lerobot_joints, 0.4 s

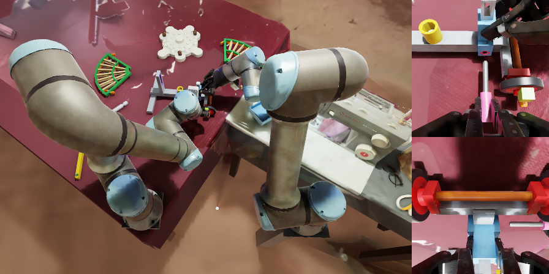R joints 99 -63 114 -156 -47 290, 524 104 75, 5 71 -71, -100 8 0, 29. L joints 37 -87 147 -169 -71 -225, 408 120 46, 44 -4 -90, -9 -100 0, 16. Camera -198 44 975, 47 3 -88, 3 -100 -1
{"right_j1.pos": 99.1, "right_j2.pos": -62.5, "right_j3.pos": 114.2, "right_j4.pos": -155.8, "right_j5.pos": -46.7, "right_j6.pos": 289.9, "right_grip.pos": 33, "left_j1.pos": 36.7, "left_j2.pos": -86.7, "left_j3.pos": 147.3, "left_j4.pos": -169.0, "left_j5.pos": -71.0, "left_j6.pos": -224.7, "left_grip.pos": 18}

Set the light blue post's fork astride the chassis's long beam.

{"right_j1.pos": 99.1, "right_j2.pos": -62.5, "right_j3.pos": 114.2, "right_j4.pos": -155.8, "right_j5.pos": -46.7, "right_j6.pos": 289.9, "right_grip.pos": 5, "left_j1.pos": 37.2, "left_j2.pos": -85.5, "left_j3.pos": 146.8, "left_j4.pos": -169.7, "left_j5.pos": -71.0, "left_j6.pos": -224.6, "left_grip.pos": 0}
